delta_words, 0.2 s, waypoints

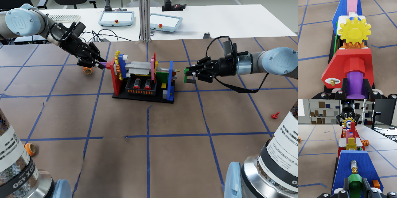R 156 460 541, -95 28 16, 15 -5 99, 24. L -212 457 596, 75 66 -9, -16 4 -99, 27. Camera 612, -2 76 65, 100 2 0

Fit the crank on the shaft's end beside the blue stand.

R left 5 up 1 away 1 tipaway 0 close 24 L up 1 tipaway 0 close 27
